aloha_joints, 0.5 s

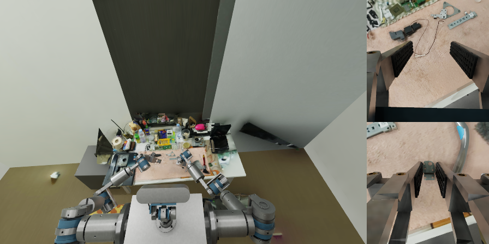R joints 145 -107 -122 -29 2 71 51, 555 -89 19, 32 -10 -94, -30 -95 0, 21. L joints -112 -84 144 -93 -7 76 -31, 571 145 131, 43 -20 -88, -42 -91 0, 60. Camera -109 -45 1377, 67 -3 -74, -3 -100 2
[-1.956, -1.468, 2.509, -1.615, -0.128, 1.331, -0.533, 0.64, 2.523, -1.865, -2.125, -0.502, 0.027, 1.232, 0.883, 0.22]

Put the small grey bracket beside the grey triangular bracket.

[-1.956, -1.468, 2.509, -1.615, -0.128, 1.331, -0.533, 0.66, 2.522, -1.853, -2.117, -0.604, 0.027, 1.327, 0.872, 0.18]
